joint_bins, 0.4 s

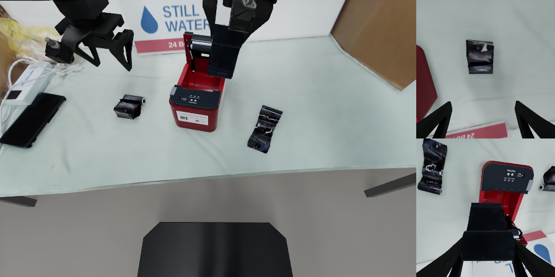R joints -103 15 88 -96 26 84 -34, 546 -11 214, 11 13 -99, 8 99 14, 53. L joints 103 -45 -113 101 -70 -40 70, 567 241 135, 1 -1 -100, 20 98 -1, 75. Torso joints 140. Base. Camera 216 24 408, 50 1 -87, 0 -100 0

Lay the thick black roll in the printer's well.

134 99 126 165 92 144 174 108 128 128 128 128 128 128 128 193 128 128 128 128
